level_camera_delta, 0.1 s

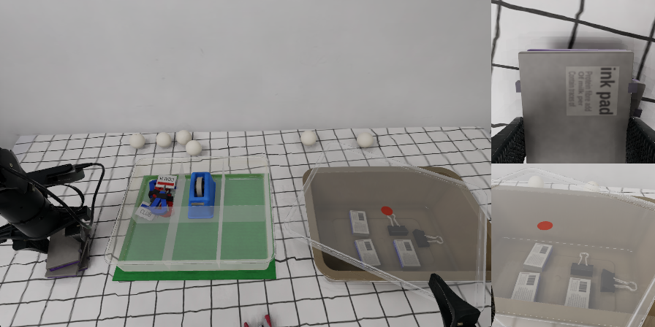R 293 401 163, -10 33 94, 99 -3 12, 100. L -356 509 291, -3 99 10, 95 0 30, 56. Camera 546, -2 73 69, 100 3 0

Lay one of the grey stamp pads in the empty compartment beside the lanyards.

R500500500 L505452499500506501493
